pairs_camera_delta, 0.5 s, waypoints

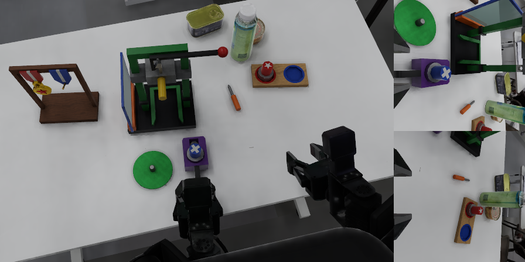R 227 51 830, -25 -41 88, 94 -30 13, 49. L -5 122 837, -8 -51 86, 99 -9 4, 40. Camera 900, 0 -39 -92

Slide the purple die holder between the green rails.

R: position x=+0 y=+0 z=+0 rotation rx=-0.1 ry=+0.0 rz=+0.0 grip=+1 | L: position x=+8 y=-15 z=+40 rotation rx=+1.0 ry=-0.3 rz=-0.4 grip=-1
